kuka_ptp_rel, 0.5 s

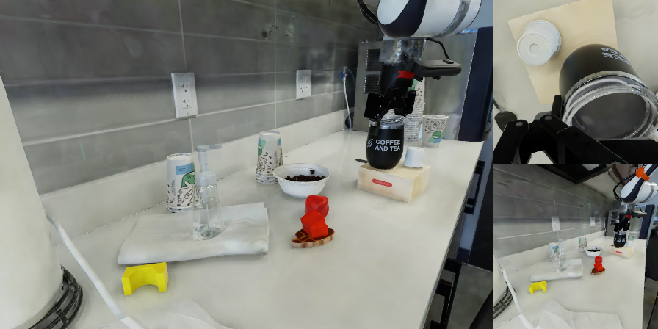R joints -20 -14 -3 -145 1 137 -13, 423 -177 156, 10 -2 -100, 18 98 0, 82. Camera 71 535 314, 76 -57 -31, -61 -79 -4

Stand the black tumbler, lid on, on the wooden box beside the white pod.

PTP_REL {A1 0.10, A2 -0.09, A3 -0.07, A4 -0.11, A5 -0.02, A6 0.13, A7 0.06}
GRIP(88.6)
